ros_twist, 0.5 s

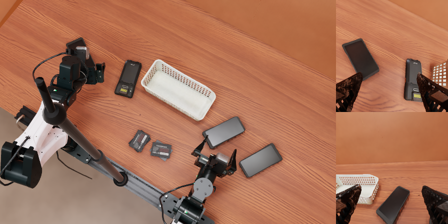R 242 -230 185, 99 10 -9, 9 -99 -10, 96. L 272 314 142, 75 17 -64, 37 -91 20, 92. Camera -54 -205 1394, 24 15 -96, 52 -85 0

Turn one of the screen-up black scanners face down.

right_twist: {linear: {x: 0.000, y: 0.000, z: 0.000}, angular: {x: 0.00, y: 0.00, z: 0.00}}
right_gripper: {position: 0.096}
left_twist: {linear: {x: 0.031, y: 0.066, z: -0.053}, angular: {x: -0.29, y: 0.58, z: 0.31}}
left_gripper: {position: 0.091}
